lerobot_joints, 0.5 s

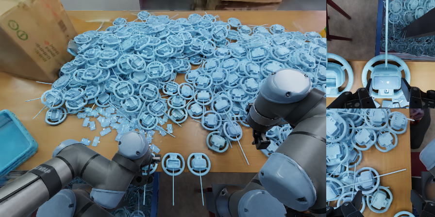R joints -50 -49 -132 -98 79 130, 251 -340 202, 0 -25 -97, -100 -1 0, 87. L joints -117 -71 -150 -49 90 -209, 166 67 40, 0 0 -100, -2 100 0, 57. Camera 60 -13 762, 46 0 -89, 0 -100 0
{"right_j1.pos": -50.2, "right_j2.pos": -49.4, "right_j3.pos": -131.7, "right_j4.pos": -98.4, "right_j5.pos": 78.6, "right_j6.pos": 129.5, "right_grip.pos": 99, "left_j1.pos": -117.5, "left_j2.pos": -70.9, "left_j3.pos": -150.0, "left_j4.pos": -49.0, "left_j5.pos": 89.9, "left_j6.pos": -208.7, "left_grip.pos": 65}

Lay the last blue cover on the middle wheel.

{"right_j1.pos": -50.2, "right_j2.pos": -49.4, "right_j3.pos": -131.7, "right_j4.pos": -98.4, "right_j5.pos": 78.6, "right_j6.pos": 129.5, "right_grip.pos": 100, "left_j1.pos": -115.9, "left_j2.pos": -66.1, "left_j3.pos": -148.3, "left_j4.pos": -55.5, "left_j5.pos": 89.9, "left_j6.pos": -206.0, "left_grip.pos": 65}
